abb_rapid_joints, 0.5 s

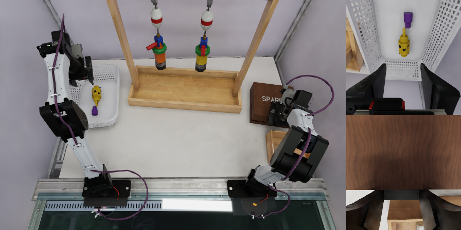R joints -30 84 50 -25 -10 -17, 290 -449 62, 53 -9 -85, -18 -98 0, 50. L joints 15 117 125 -76 2 5, 416 415 209, 37 7 -93, -18 98 0, 68. Camera -180 3 948, 50 2 -87, 0 -100 -2
T_ROB_R: MoveAbsJ [-30.5,84.1,49.7,-25.1,-10.4,-16.8], vmax, fine, tool0;
T_ROB_R: g_MoveTo 50.2;
T_ROB_L: MoveAbsJ [14.7,116.5,124.8,-76.2,1.7,4.5], vmax, fine, tool0;
T_ROB_L: g_MoveTo 68.3;

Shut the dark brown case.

T_ROB_R: MoveAbsJ [-30.7,85.4,46.9,-21.2,-9.9,-16.7], vmax, fine, tool0;
T_ROB_R: g_MoveTo 66.3;
T_ROB_L: g_MoveTo 68.0;
